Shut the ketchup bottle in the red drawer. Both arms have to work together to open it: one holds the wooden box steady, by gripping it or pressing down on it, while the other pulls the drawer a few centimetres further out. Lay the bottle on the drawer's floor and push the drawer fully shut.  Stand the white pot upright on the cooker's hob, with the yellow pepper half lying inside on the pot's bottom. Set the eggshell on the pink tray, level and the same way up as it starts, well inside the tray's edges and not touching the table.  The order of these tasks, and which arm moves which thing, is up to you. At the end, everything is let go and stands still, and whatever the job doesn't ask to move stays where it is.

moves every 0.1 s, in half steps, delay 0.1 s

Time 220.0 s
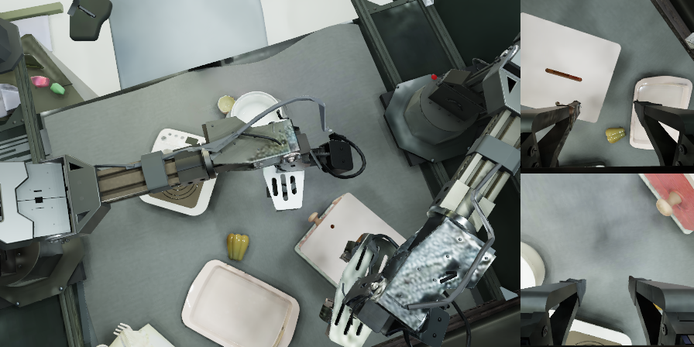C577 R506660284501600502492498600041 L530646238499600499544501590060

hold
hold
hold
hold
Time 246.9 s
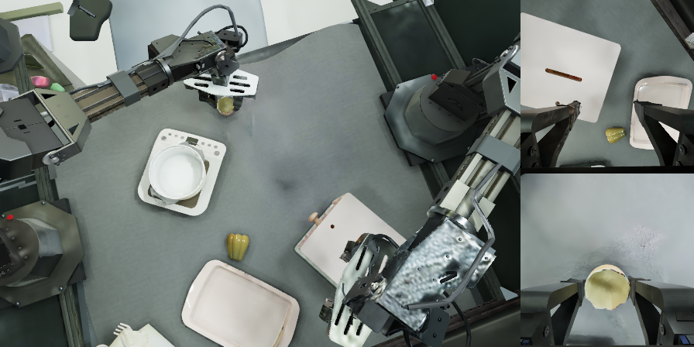C577 R479684332496600499402496520039 L530646238499600499544501590060

R509444492506500496490
R513434462506500496490
R515428431
R517438408
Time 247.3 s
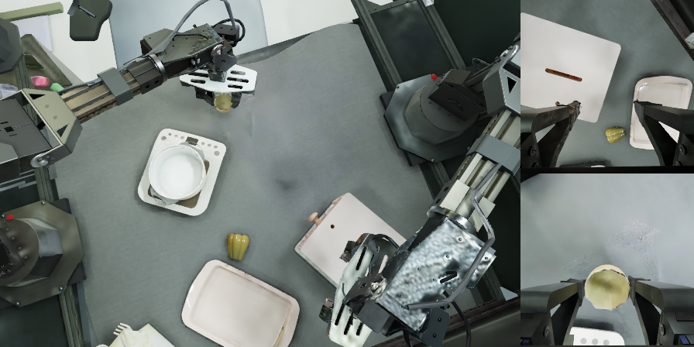C577 R478675329497600500402497517039 L530646238499600499544501590060

R519452403501506496490
R515462408
R510472434
R508476433
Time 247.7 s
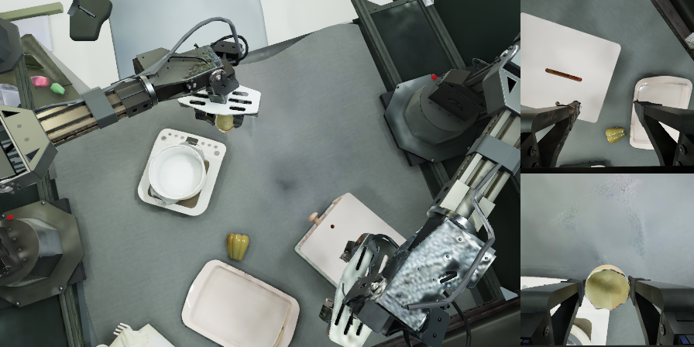C577 R481670314498600500402498519039 L530646238499600499544501590060

R510478423
R513476412
R513482426
R510486427
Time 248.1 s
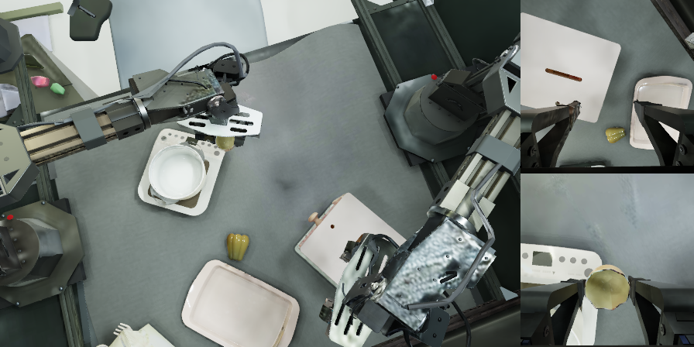C577 R482667303498600500402498518039 L530646238499600499544501590060

R508490422
R508488416
R508490427
R508494427
